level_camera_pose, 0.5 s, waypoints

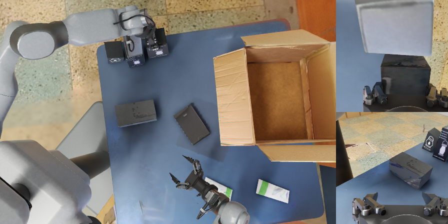R 44 1227 -126, -63 60 50, 59 -6 81, 89. L -37 1291 408, 26 97 3, -17 1 99, 71. Camera 1438, 1 100 7, 100 -1 0
R511807218437560550559494581089 L491823352526597503483501599071

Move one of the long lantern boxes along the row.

R511807219437560549558494581089 L491823352526596504483501599089
